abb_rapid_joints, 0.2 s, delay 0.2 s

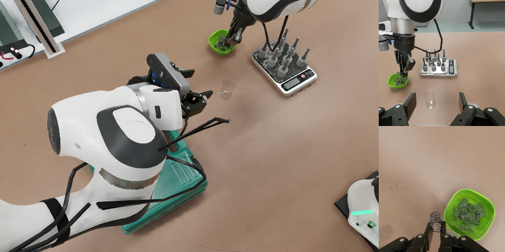R joints -24 24 27 -119 2 149 -46, 624 -442 103, 18 20 -96, 72 -69 -1, 18. L joints -17 48 -58 -96 -52 182 101, 447 -208 266, 3 -88 -47, -100 -4 0, 68. Camera 152 15 810, 36 -24 -90, -53 -85 1
T_ROB_R: MoveAbsJ [-24.5,24.0,26.8,-119.2,2.3,149.1,-45.9], vmax, fine, tool0;
T_ROB_R: g_MoveTo 17.7;
T_ROB_L: MoveAbsJ [-16.7,47.9,-57.9,-95.6,-52.4,182.0,101.0], vmax, fine, tool0;
T_ROB_L: g_MoveTo 67.9;

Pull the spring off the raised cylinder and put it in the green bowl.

T_ROB_R: MoveAbsJ [-14.3,33.4,17.1,-105.3,-7.4,139.7,-29.0], vmax, fine, tool0;
T_ROB_R: g_MoveTo 3.2;
T_ROB_L: MoveAbsJ [-16.3,47.9,-58.4,-96.0,-52.5,182.2,101.2], vmax, fine, tool0;
T_ROB_L: g_MoveTo 89.9;
